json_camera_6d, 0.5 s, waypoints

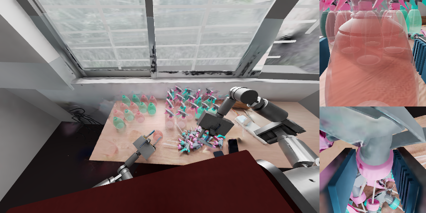R 250 192 526, -33 86 39, -92 -39 9, 30. L -23 213 675, 69 -57 44, 72 54 -43, 67. Base. Head -11 51. Camera 754, 0 -62 -78
{"right": {"position": [0.250, 0.192, 0.526], "rotation": [-0.230, 0.332, -0.915, -0.916, -0.393, 0.088], "gripper": 0.030}, "left": {"position": [-0.023, 0.213, 0.675], "rotation": [-0.005, -0.612, -0.791, 0.723, 0.544, -0.426], "gripper": 0.067}, "base": [0.000, 0.000, 0.000], "head": [-0.199, 0.898]}

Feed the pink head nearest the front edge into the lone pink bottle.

{"right": {"position": [0.115, 0.140, 0.545], "rotation": [-0.477, 0.154, -0.865, -0.618, -0.759, 0.205], "gripper": 0.023}, "left": {"position": [-0.023, 0.213, 0.675], "rotation": [-0.004, -0.612, -0.790, 0.723, 0.544, -0.425], "gripper": 0.060}, "base": [0.000, 0.000, 0.000], "head": [-0.197, 0.897]}
